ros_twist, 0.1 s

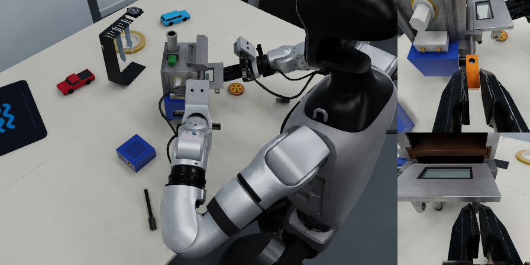R 322 -104 95, 73 58 -36, 62 -78 -1, 6. L 269 42 122, 54 -68 -50, -78 -63 0, 14. Camera -78 437 711, 40 -46 -79, -75 -66 0

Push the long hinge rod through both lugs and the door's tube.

right_twist: {linear: {x: 0.000, y: 0.000, z: 0.000}, angular: {x: 0.00, y: 0.00, z: 0.00}}
right_gripper: {position: 0.000}
left_twist: {linear: {x: 0.015, y: -0.019, z: -0.001}, angular: {x: 0.00, y: 0.00, z: 0.00}}
left_gripper: {position: 0.000}
